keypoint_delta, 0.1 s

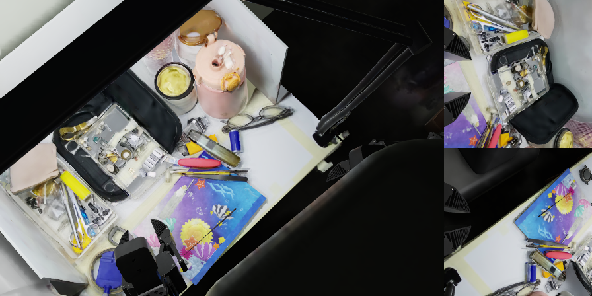R 203 903 153, -51 86 -7, -14 0 99, 16. L -138 920 71, -29 69 67, 91 -1 41, 41. Camera 1007, 0 97 24, 100 0 0

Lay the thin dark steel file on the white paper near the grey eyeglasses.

R461507492508502493503502483 L500499484513497505502498508
